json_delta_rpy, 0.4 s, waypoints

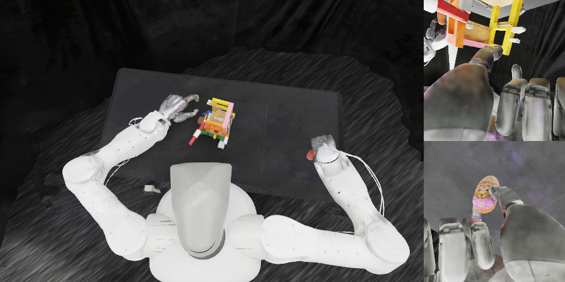R 345 -479 151, -6 -31 -95, -99 15 1, 28, tips -44 -78 198, -44 -116 199, -24 -78 98, -3 -82 92, 18 -87 80. L 532 57 231, 32 -73 -60, 87 -3 50, 31, tips -46 73 197, -45 112 197, -25 75 101, -5 78 96, 15 80 86. Camera 42 -27 1288, 30 1 -96, 2 -100 -1

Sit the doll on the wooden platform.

{"right": {"position": {"x": 92.2, "y": 106.2, "z": 77.6}, "rotation": {"roll": 3.4, "pitch": -1.9, "yaw": 10.3}, "grip": 0.00, "ring": {"ring_x": 0.0, "ring_y": -0.1, "ring_z": -0.1}}, "left": {"position": {"x": 0.0, "y": 0.1, "z": -0.1}, "grip": 0.35, "thumb": {"thumb_x": 0.4, "thumb_y": 0.8, "thumb_z": -0.3}, "index": {"index_x": 0.2, "index_y": -0.7, "index_z": -0.2}, "little": {"little_x": -0.1, "little_y": 0.1, "little_z": -0.1}}}
